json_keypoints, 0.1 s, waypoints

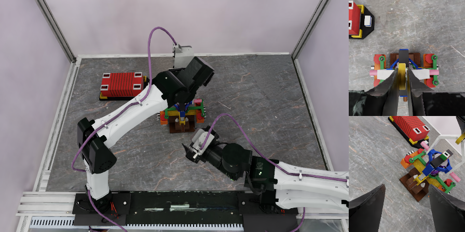R 164 -21 241, 67 73 -13, 73 -60 33, 60. L 359 4 268, 83 5 -56, 5 -100 0, 9. Camera -172 6 956, 50 3 -86, 1 -100 -3
{"right": {"points": [84.2, -109.4, 256.2, 135.2, 2.8, 227.3, 193.4, -45.4, 253.9]}, "left": {"points": [260.0, -1.8, 335.1, 359.8, -10.5, 267.4, 358.2, 18.2, 267.6]}}

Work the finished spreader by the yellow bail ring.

{"right": {"points": [85.1, -110.0, 255.5, 135.1, 2.8, 227.4, 193.9, -45.3, 253.7]}, "left": {"points": [270.4, -3.3, 333.1, 370.0, -7.7, 265.5, 368.9, 12.2, 265.6]}}
